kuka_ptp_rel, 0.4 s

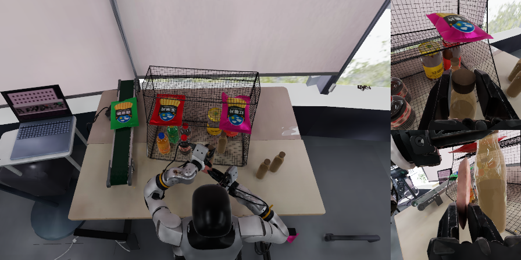R joints -4 -44 13 -48 67 22 -2, 254 -22 186, 65 76 -1, 71 -61 -34, 10. L joints -63 36 -23 -31 -97 51 54, 329 -28 257, 79 -59 -19, -60 -80 0, 26. Camera -156 47 1129, 55 -1 -83, -4 -100 -1

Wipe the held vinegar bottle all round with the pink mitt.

R: PTP_REL {A1 -2.59, A2 -2.40, A3 -4.06, A4 7.83, A5 3.14, A6 -0.34, A7 6.96}
R: GRIP(0.0)
L: PTP_REL {A1 0.06, A2 0.14, A3 -0.09, A4 0.00, A5 0.04, A6 -0.24, A7 -0.11}
L: GRIP(0.0)
